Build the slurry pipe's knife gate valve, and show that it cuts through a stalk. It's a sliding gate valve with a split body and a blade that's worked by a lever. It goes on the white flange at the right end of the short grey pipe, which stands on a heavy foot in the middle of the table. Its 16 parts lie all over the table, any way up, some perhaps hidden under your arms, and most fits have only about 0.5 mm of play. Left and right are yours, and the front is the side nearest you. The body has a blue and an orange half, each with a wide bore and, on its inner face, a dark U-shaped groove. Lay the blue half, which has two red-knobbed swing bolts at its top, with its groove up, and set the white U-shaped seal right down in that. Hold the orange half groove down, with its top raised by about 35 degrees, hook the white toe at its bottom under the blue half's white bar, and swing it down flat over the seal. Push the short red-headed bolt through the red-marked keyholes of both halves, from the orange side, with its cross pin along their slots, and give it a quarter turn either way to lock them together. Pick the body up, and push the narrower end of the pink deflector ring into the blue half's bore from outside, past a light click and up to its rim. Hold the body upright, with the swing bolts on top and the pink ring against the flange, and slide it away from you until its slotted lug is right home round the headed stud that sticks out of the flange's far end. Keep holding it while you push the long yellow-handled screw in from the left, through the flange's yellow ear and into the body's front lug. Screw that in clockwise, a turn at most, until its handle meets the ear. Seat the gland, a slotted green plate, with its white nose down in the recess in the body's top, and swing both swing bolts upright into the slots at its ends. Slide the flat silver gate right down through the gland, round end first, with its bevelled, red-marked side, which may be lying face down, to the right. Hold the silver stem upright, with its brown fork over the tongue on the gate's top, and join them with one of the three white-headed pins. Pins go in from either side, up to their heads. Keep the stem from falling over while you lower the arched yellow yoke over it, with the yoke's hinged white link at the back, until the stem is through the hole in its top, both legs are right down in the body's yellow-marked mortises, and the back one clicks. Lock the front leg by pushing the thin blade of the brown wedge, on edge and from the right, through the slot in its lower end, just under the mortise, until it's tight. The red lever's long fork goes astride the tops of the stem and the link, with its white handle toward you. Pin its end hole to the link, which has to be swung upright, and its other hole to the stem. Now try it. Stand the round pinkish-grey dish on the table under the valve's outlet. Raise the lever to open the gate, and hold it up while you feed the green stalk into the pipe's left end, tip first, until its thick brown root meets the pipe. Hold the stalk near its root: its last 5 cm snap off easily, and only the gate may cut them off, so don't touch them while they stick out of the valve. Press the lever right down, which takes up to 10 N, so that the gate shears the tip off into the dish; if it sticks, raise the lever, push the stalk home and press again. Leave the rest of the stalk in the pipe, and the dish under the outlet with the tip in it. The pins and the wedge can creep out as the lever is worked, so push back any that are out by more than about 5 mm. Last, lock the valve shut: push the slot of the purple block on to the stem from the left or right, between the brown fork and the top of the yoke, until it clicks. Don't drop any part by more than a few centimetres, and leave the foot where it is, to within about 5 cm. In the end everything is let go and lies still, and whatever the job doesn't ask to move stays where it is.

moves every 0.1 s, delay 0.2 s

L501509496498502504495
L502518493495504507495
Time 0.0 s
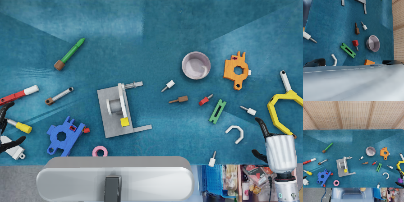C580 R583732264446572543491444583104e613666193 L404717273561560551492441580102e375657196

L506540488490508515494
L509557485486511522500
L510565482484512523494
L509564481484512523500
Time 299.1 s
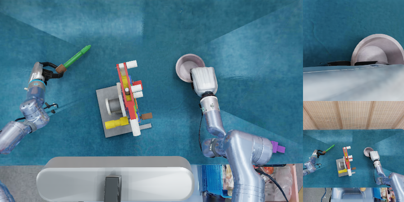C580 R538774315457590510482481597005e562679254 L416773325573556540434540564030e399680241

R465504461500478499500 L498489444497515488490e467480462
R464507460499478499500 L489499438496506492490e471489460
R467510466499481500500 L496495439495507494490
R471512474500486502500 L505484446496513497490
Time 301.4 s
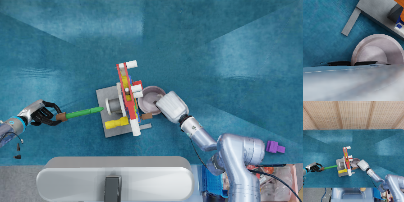C580 R511778290458590487435480573005e560684253 L423757280591542492480559578030e379656217

R493501498
R493501498
R493501498
R493501498
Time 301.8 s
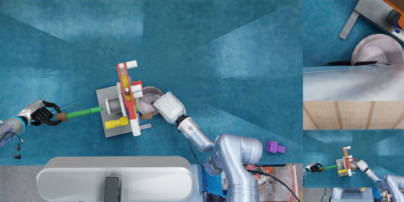C580 R509778289458590487435480573005e558684253 L423757280591542492480559578030e379656217

R493501498
R492501498
R493501499
R493501498
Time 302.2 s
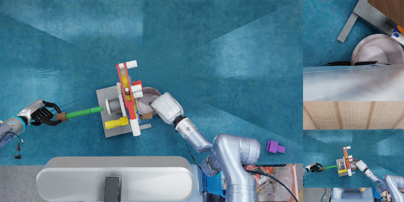C580 R507779289458590487435480573005e557685253 L423757280591542492480559578030e379656217

R493501499499500501500
R493500499
R495503499
R496505500
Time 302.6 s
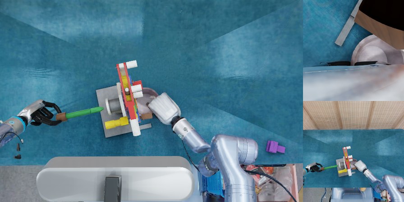C580 R504779288457589487435480574005e556686253 L423757280591542492480559578030e379656217

R498505500
R499504500
R499502500
R499503499
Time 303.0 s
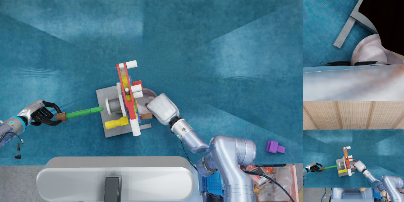C580 R503781288457589487435480574005e556687253 L423757280591542492480559578030e379656217

R499503500
R499503500
hold
R500501499
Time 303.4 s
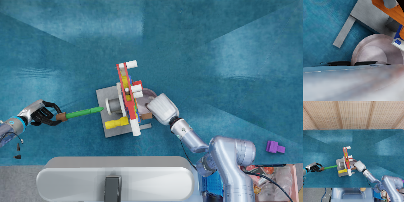C580 R503782288457589487435480574005e556688252 L423757280591542492480559578030e379656217

R500500500
hold
hold
hold
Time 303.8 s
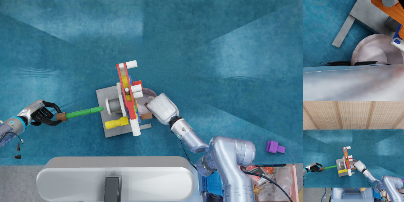C580 R503782289457589487435479573005e556688252 L423757280591542492480559578030e379656217

R500500500500500500529
R500500500500500500529
R500500500500500500518
R500500500500500500505
hold
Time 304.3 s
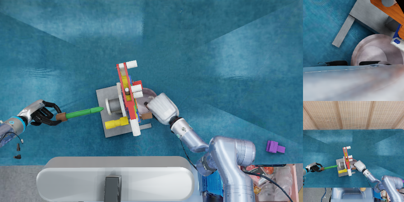C580 R503782289457589487435480574023e556688252 L423757280591542492480559578030e379656217

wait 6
R504492501
R508485502
R509480504
R509480502
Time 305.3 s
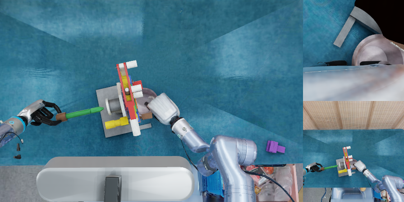C580 R504780289457589486435480574024e556686253 L423757280591542492480559578030e379656217

R509479501502497499506
R509477501503495498506
R515459501505491497507
R521441500507487496506
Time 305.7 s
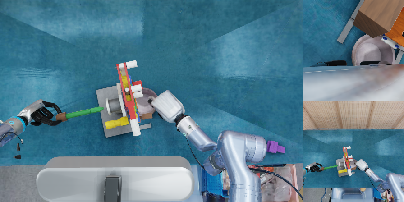C580 R507771289457589487434479572026e560677255 L423757280591542492480559578030e379656217

R524432502509486496507
R523433501509485495506
R521433501509485495508
R519431501510486494506
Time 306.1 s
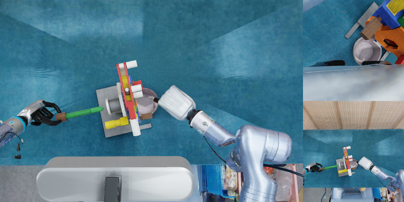C580 R515748289464593488420476556032e565656255 L423757280591542492480559578030e379656217

R508431499511485493507
R498431497511484493506
R481437491510482492506
R469443486510481492505
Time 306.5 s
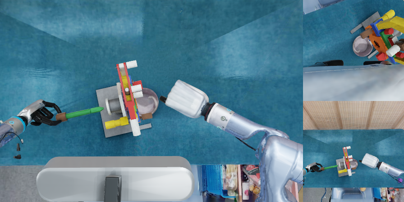C580 R519721288473596494409477533038e566631246 L423757280591542492480559578030e379656217

R455465475511477490500
R449485470513475487500
R452507470510478488500
R459517477509483490500
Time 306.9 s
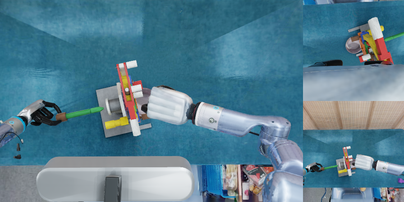C580 R505702281487599503401487502041e560615234 L423757280591542492480559578030e379656217

R475520484505490493500
R483512489503494496500
R493506496501498498500
R496502497
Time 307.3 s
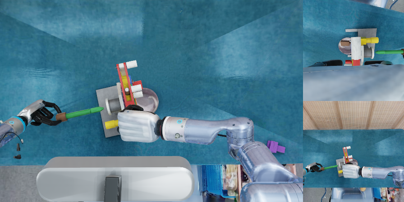C580 R491707273498599513402500480041e552613233 L423757280591542492480559578030e379656217

hold
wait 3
R500506501
R500512502
R501509502
